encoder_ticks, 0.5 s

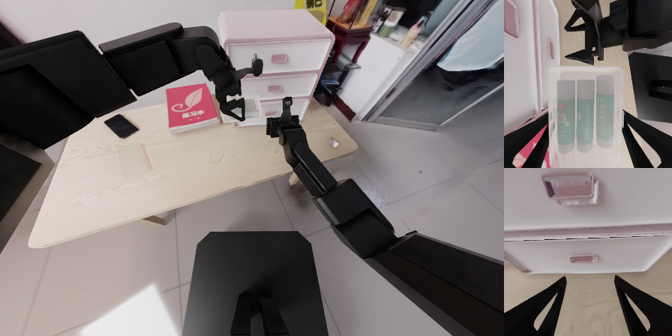R joints -23 10 34 -86 -15 -25 34, 680 -92 78, 92 13 -37, 14 -99 0, 74. L joints 75 -28 -78 79 78 -33 -71, 609 55 187, 5 -37 -93, -99 -14 0, 90. Torso joints 160. Base. Camera 217 23 483, 50 -1 -87, -1 -100 1
1785,2157,2431,1067,1873,1769,2430,74,2904,1728,1164,2946,2933,1672,1240,90,160,0,0,2048

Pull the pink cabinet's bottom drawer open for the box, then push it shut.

1770,2143,2432,1102,1873,1772,2416,75,2910,1718,1150,2946,2938,1675,1252,79,160,0,0,2048
